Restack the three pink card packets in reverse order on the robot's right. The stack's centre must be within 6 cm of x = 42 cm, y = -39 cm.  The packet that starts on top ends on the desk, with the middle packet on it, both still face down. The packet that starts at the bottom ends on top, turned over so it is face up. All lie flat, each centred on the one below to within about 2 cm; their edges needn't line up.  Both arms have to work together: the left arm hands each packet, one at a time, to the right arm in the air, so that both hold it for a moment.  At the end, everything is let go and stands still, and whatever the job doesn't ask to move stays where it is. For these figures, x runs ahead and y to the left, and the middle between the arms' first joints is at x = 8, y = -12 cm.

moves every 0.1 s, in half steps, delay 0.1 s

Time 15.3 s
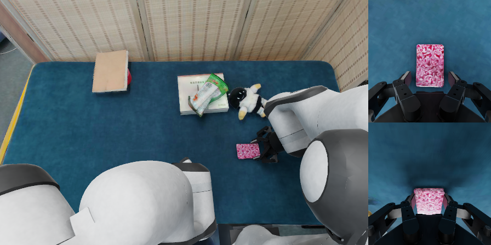C569 R569717303457590497505499400053e562561253 L504716275528594518554500416073e466563234

R502508501
R502508501 Le506498489
R500500500
L500500500
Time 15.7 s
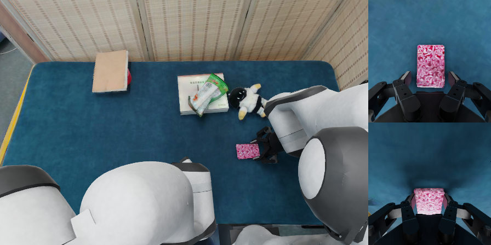C569 R569718303457590498505500400053e562562254 L504716275528594519554500416073e467563234

R500498500
L495498509
R500498500500500500528 L499498502500500500466
R501496498500500500528 L501498498500500500466
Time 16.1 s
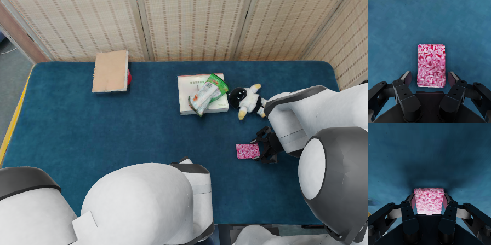C569 R569718303457590497505500400053e562561254 L504717276528594518554500416071e467563234

R501496498500500500528 L500498500500500500469
R501496498500500500519 L500498500500500500478
R501500498500500500510 L500500500500500500485
L500500500500500500485
